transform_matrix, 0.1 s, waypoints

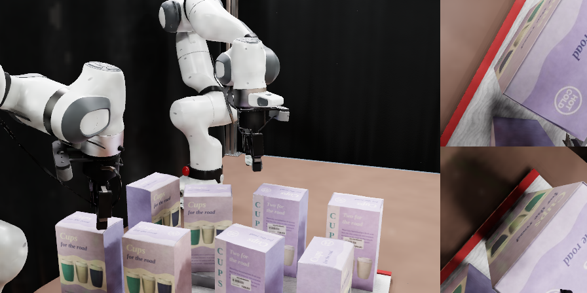R 68 -216 274, -18 9 -98, -66 73 19, 81. L 278 209 277, 10 -11 -99, 50 -85 15, 81. Camera 725 -1132 771, -36 89 -29, 93 38 0
right matrix: -0.734 -0.655 -0.177 0.068 -0.675 0.732 0.089 -0.216 0.071 0.185 -0.980 0.274; gripper: 0.081
left matrix: 0.858 0.504 0.098 0.278 0.513 -0.851 -0.111 0.209 0.027 0.146 -0.989 0.277; gripper: 0.081

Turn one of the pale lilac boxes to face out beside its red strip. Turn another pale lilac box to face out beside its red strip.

right matrix: -0.862 -0.476 -0.173 0.112 -0.491 0.869 0.061 -0.204 0.121 0.138 -0.983 0.275
left matrix: 0.944 0.326 0.054 0.244 0.330 -0.937 -0.112 0.197 0.014 0.123 -0.992 0.277; gripper: 0.080
